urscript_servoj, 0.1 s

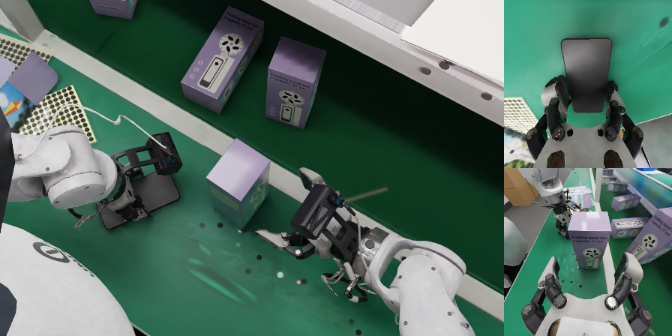R joints -40 -28 19 -92 -55 -50 -21, 359 -112 167, 3 97 -25, 100 -3 0, 108. L joints 74 -54 -39 -116 61 22 -78, 266 125 13, 18 -12 -98, -54 -84 0, 67. Camera 162 -191 963, 27 17 -95, 53 -85 0
servoj([-0.7063, -0.4894, 0.3268, -1.6026, -0.9578, -0.8752, -0.3646]) # right
rq_move(26) # right
servoj([1.2881, -0.9504, -0.6764, -2.0271, 1.0698, 0.3795, -1.3582]) # left
rq_move(112) # left

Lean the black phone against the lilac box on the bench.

servoj([-0.7013, -0.4762, 0.3331, -1.6281, -1.0344, -0.8726, -0.4016]) # right
rq_move(30) # right
servoj([1.2784, -0.9415, -0.6862, -2.0644, 1.0644, 0.3878, -1.3942]) # left
rq_move(200) # left
